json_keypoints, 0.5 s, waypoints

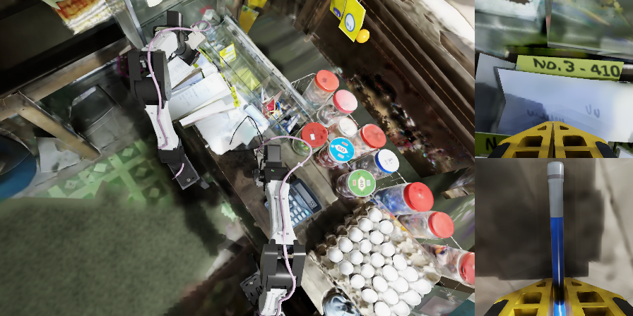R 257 76 19, 5 16 -99, 94 -35 -1, 7. L 289 655 42, 38 13 -92, 26 -96 -3, 0. Camera 96 18 955, 12 18 -98, 84 -54 0
{"right": {"points": [250.7, 57.1, 136.9, 244.2, 80.9, 18.7, 269.6, 71.4, 18.4]}, "left": {"points": [243.5, 638.9, 151.5, 291.7, 645.1, 41.3, 286.4, 664.4, 42.0]}}

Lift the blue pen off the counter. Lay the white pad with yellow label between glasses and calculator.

{"right": {"points": [244.6, -31.4, 210.2, 253.9, -8.1, 92.3, 268.4, -25.3, 92.2]}, "left": {"points": [185.8, 595.7, 211.3, 221.9, 587.9, 95.8, 213.4, 621.9, 96.2]}}
